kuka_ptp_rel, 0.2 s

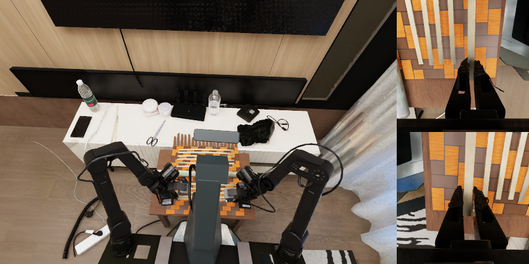R joints 49 89 -24 -9 -7 -52, 153 -132 75, -3 39 -92, 100 8 0, 9. L joints -53 84 -22 -7 8 44, 142 137 85, 0 -37 -93, -100 -2 0, 7. Camera -147 26 1049, 56 3 -83, 6 -100 1

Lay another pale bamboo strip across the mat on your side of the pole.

R: GRIP(0.0)
L: GRIP(0.0)
